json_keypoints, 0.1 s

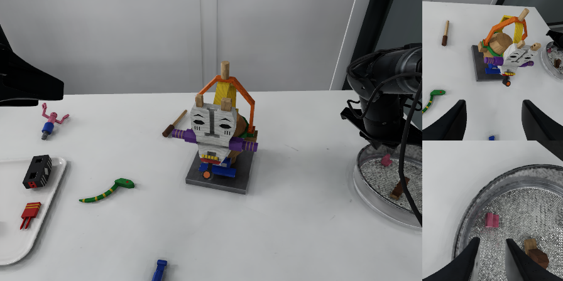R 446 -379 73, 19 -49 -85, -81 -57 14, 20. L 286 177 303, 57 -56 -60, -41 -83 39, 49. Camera -2 -21 470, 76 1 -65, 0 -100 -1
{"right": {"points": [422.5, -320.3, 175.0, 462.0, -368.0, 70.3, 429.7, -390.6, 75.9]}, "left": {"points": [218.2, 244.2, 374.5, 272.3, 148.0, 316.1, 300.4, 205.1, 289.0]}}

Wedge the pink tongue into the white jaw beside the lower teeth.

{"right": {"points": [427.5, -322.9, 175.3, 467.7, -369.4, 70.2, 434.1, -390.7, 74.4]}, "left": {"points": [218.1, 244.2, 374.6, 272.1, 147.7, 316.4, 300.5, 205.4, 289.0]}}
